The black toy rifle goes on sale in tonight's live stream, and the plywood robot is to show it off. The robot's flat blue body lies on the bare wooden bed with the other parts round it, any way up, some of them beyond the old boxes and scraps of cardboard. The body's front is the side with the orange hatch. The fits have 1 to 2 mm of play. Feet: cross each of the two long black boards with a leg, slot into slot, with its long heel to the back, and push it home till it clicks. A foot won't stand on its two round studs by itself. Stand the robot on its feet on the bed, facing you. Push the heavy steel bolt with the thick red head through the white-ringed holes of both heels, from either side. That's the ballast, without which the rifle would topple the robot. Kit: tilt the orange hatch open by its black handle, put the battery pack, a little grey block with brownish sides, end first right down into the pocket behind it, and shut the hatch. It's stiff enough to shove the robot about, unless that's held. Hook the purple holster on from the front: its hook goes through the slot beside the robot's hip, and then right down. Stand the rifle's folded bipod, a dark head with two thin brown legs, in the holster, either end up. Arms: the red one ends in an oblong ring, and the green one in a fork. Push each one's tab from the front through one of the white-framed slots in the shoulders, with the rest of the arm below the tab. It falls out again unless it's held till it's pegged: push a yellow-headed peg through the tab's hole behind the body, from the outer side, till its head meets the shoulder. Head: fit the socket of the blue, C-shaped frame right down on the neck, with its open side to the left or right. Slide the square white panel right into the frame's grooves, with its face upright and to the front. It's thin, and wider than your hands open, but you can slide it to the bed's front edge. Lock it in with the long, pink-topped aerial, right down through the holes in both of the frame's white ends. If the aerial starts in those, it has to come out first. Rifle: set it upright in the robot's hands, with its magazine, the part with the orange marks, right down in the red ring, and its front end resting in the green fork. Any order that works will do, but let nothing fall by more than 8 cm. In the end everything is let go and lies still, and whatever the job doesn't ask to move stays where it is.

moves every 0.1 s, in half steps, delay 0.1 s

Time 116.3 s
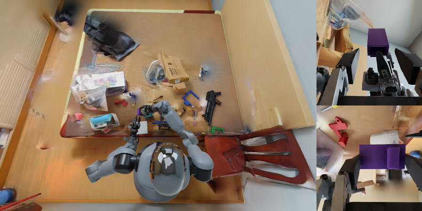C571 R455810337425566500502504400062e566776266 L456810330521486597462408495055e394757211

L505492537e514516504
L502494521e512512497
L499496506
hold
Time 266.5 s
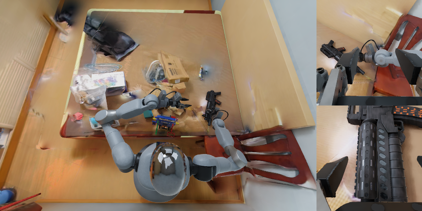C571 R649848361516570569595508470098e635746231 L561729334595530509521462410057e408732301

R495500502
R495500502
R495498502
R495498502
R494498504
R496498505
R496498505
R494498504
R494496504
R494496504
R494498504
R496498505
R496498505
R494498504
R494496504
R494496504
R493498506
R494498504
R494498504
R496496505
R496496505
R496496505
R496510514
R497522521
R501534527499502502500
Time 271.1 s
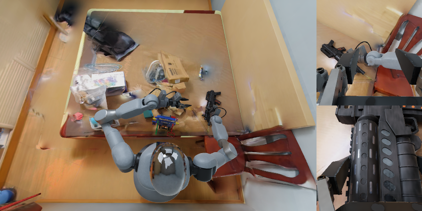C571 R651860371516571569595509469086e626755244 L561729334595531509521462410057e407730301

R499500502500500500460
R499500502500500500460
R499500502500500500460
hold
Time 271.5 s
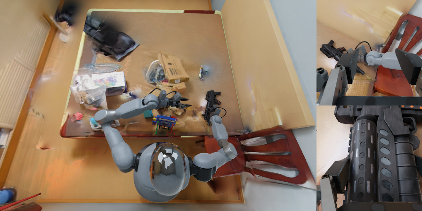C571 R651860371516571569595509469084e627755244 L561729334595531509521462410057e407730301

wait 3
R500482500
R500466500
R494436499505500502490 Le489462506
R487414499510500502490 Le483452508
R464402488518500504490 L497502503
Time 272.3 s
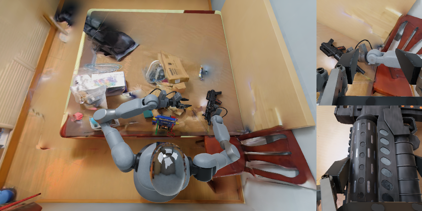C571 R651852369517570569594509468084e630752239 L561729333595530509521461410057e406727302

R443396481528500506490
R432400472530498507490e520476415 Le492470503
R432402470530498507490e513476421 Le491462505
R438396472532502508490
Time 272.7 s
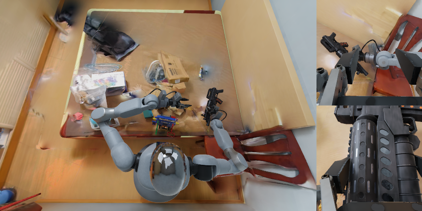C571 R642833365515557581593518470084e636745225 L561729333595530509521461410057e405722302

R440394473530502507490
R436396472529500509490
R436396472529500509490 Le495472502
R439398471530500507490e499482449 Le494466504
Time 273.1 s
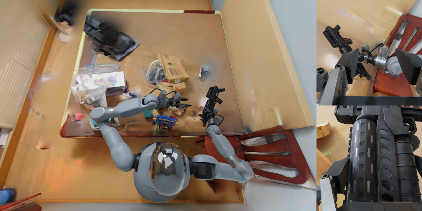C571 R631813359515540591592529472084e638739214 L561729333595530509521461410057e404719303

R437398470530500507490e492492448
R440398469530502507490
R439396471530500507490
R437396470531500509490
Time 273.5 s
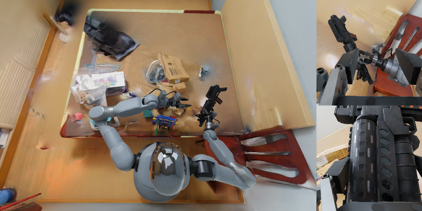C571 R619794352515521597590538478084e637737204 L561729334595531509521462410057e403715303

R440398469529502509490e460532438 Le497478501
R440398469530502507490e440552427 L514504502e509480510
R447394467532502508490 L527508503
R446392469532502508490 L554518507
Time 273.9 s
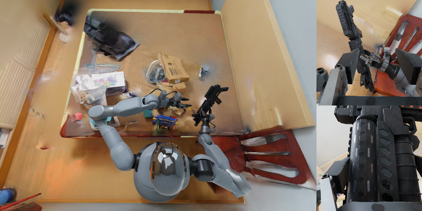C571 R607774346516501599588546486084e629742193 L563729333595530509521462410057e405713305

R442396468531502509490e420556443 L572526510
R446408469527500508490e402566439 L574530511
R462418472524504506490 L566526514
R473434481518502504490 L546518514
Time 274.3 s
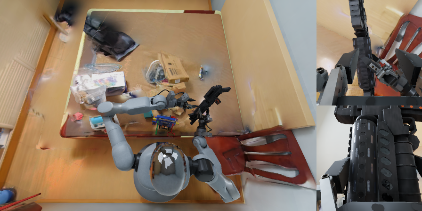C571 R597756340517483597585552494084e616751184 L576733334595530509520462410057e416715311

R477452488514500504490e441530476 L531516509e531520509
R487474494508500501490e448526479 L514510508e516518503
R500488496 L505502502
R501492498 L500498504
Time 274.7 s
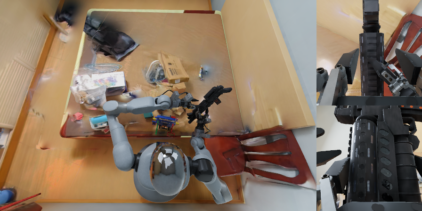C571 R593749338519476595584554497084e607756180 L582736335595531509521461410057e422718314

R500492500
R500492500
R500492500
R500492500
R500492500
R498492499
R498494499
R500496500
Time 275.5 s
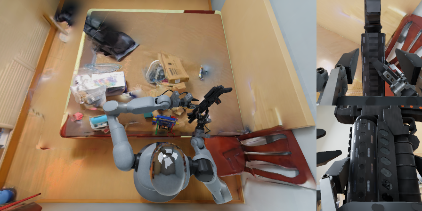C571 R593748338519476595584554497084e607756180 L582736336595531509521462410057e422718314

R500496500
hold
L500500500500498500513
L500500500500498500513
L502498496500500500509
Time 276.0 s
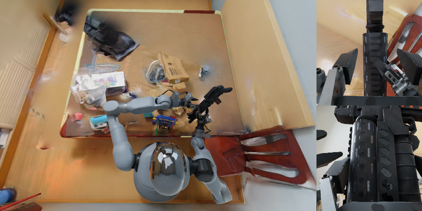C571 R593748338519476595584554497084e607756180 L582736336595531510522462410064e422718314

L502498496
hold
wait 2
L517506501499502497500
L532514506
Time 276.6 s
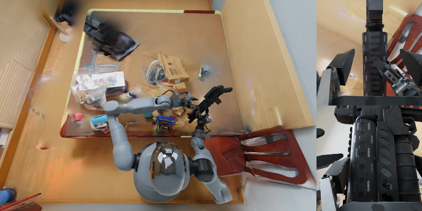C571 R593748338519475595584554497084e607756180 L583736336595531510522462410069e423719314

L540522509498502499500
L542522510
L537520510
L533518508
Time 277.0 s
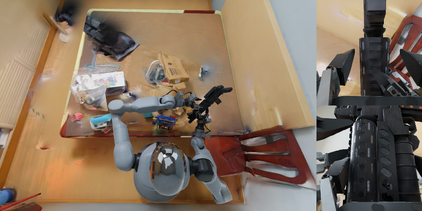C571 R593748338519475595584554497084e607756180 L591738337595529508520461410069e430720316

L516512507
L505506504
L498504504
L498504504
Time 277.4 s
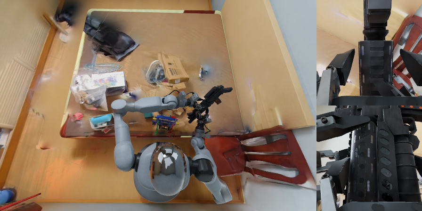C571 R593748338519475595584554497084e607756180 L594740337595530509520461410069e434721317

L499504502
L499504502
L499504502
L499504502
L499504502
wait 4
L500500500500500500460
L500500500500500500460
L498500499500500500460
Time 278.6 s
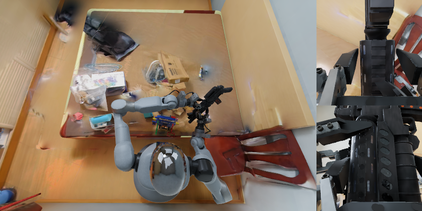C571 R593748338519475595584554497084e607756180 L594740338595530509520461410052e434721317

L498500499500502500460
L498500499500502500460
L500500500500500500460
hold
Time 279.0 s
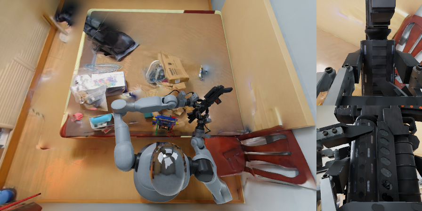C571 R593748338519475595584554497084e607756180 L594740338595530508520461410045e434721317

hold
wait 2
R500500500500500500515
R501500498500500500515
R501500498500500500513
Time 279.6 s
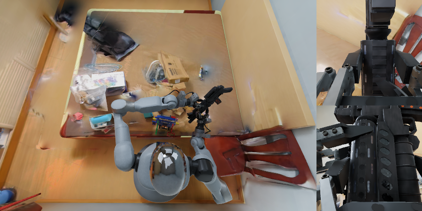C571 R593747338518475595584554498089e607756180 L594741338595530509520461410045e434721317

R500508500497500501505 L501494498
R500510500 L501494498
R500510500 L501494498
R500510500 L500494500
R501510498 L500494500
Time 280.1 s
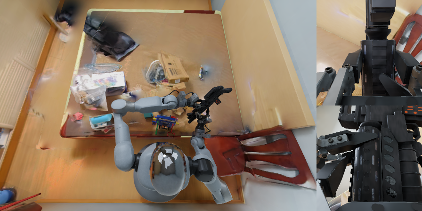C571 R593746338518475595584554498098e607756180 L594741337595530509521461410045e434721317

R501508498 L500494500
R497514481 L502494501
R492516464 L502494501
R485530436496494498500e451466428 L500496500
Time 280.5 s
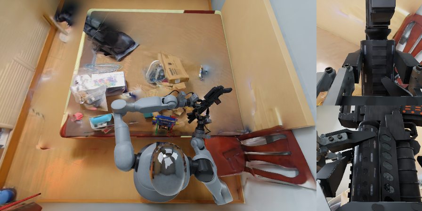C571 R593747335518475595584554498098e606754177 L594741337595530509521461410045e434721317

R480538417496490498500e442448409 L500496500
R479564399488478497500 L502496501
R470578390485462493500 L502496501
R465590386483454488500e525378448 L505492483501500507490
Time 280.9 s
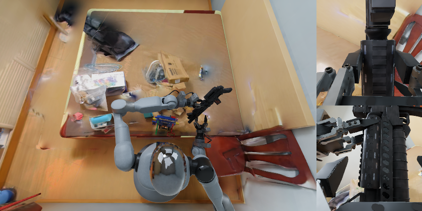C571 R587754318504476597585553509098e603740163 L594741337595530509521461410045e434721317

R465594386482454487500e493408453 L509488465502500514490
R478594387481456489500 L522472427504500521490
R472596391482452487500 L526468402504500530490
R465604397480448487500e514478502 L517466383507506534490
